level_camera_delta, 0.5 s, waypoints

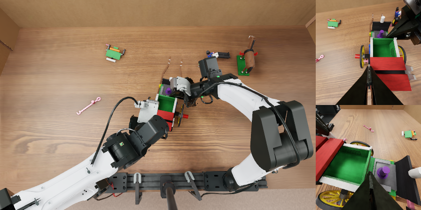R 55 682 269, -82 58 0, 1 1 100, 0. L -32 640 175, 14 71 69, 98 0 -21, 4. Camera 791, 0 95 32, 100 0 0

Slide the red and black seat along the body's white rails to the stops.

R499496497502500501500 L500500498500500500496
